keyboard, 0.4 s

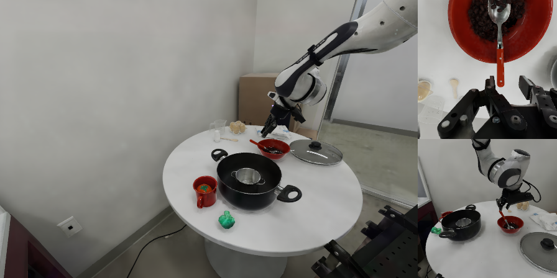R 254 370 719, -41 90 12, -27 0 -96, 40. Camera 501, -3 47 88, 100 7 0

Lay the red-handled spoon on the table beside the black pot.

> d1 f1 w1 x1
